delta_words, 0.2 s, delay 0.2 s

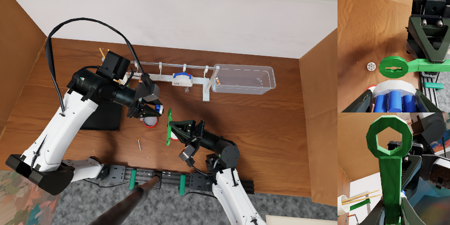R 17 537 152, -91 -25 32, 32 -94 16, 13. L -31 529 203, 84 51 -18, -8 -20 -98, 36. Camera 871, 1 94 34, 100 -1 0

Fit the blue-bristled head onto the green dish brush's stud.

R right 0 tipaway 0 close 13 L right 13 down 5 near 1 tipnear 1 cw 2 tipright 1 close 36
